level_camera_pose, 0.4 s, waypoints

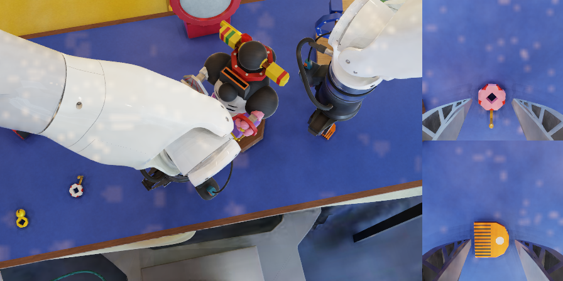R 226 804 327, 2 100 -1, 64 -1 76, 44. L -64 798 243, -14 97 18, -78 0 -63, 42. Camera 1036, 0 94 34, 100 0 0
R557701332502600499564499576044 L484700311486597518422500437042

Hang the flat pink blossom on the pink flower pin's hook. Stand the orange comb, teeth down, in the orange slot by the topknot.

R556704332502600499564499577044 L484703311486597518422500438041
